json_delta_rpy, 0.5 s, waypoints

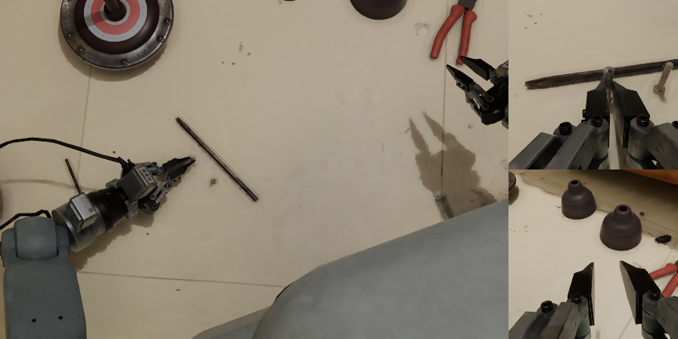R 312 -343 193, 79 21 -57, 26 -97 0, 24. L 348 89 23, 24 -88 -40, -97 -25 -1, 7. Camera 108 58 1191, 16 -6 -99, -35 -94 0

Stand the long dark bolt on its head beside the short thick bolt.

{"right": {"position": {"x": -0.6, "y": 0.2, "z": -0.7}, "grip": 0.24}, "left": {"position": {"x": -0.2, "y": 0.4, "z": -0.1}, "rotation": {"roll": 0.2, "pitch": 0.5, "yaw": 0.0}, "grip": 0.24}}
